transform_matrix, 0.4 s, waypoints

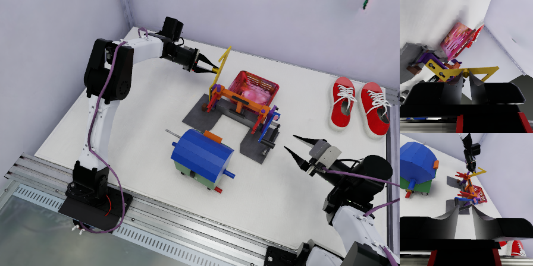R 267 -185 177, 42 91 -1, 79 -36 49, 35. L 510 111 123, 28 -86 -43, 68 -14 72, 15. Camera -153 -67 800, 50 17 -85, 33 -94 1
right matrix: -0.446 0.791 0.419 0.267 0.215 -0.359 0.908 -0.185 0.869 0.495 -0.010 0.177; gripper: 0.035
left matrix: 0.676 0.682 0.279 0.510 0.496 -0.141 -0.857 0.111 -0.545 0.717 -0.433 0.123; gripper: 0.015

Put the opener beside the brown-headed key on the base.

right matrix: -0.443 0.793 0.418 0.267 0.215 -0.359 0.908 -0.185 0.870 0.493 -0.011 0.177; gripper: 0.036
left matrix: 0.669 0.688 0.279 0.509 0.502 -0.141 -0.853 0.104 -0.548 0.712 -0.440 0.122; gripper: 0.000
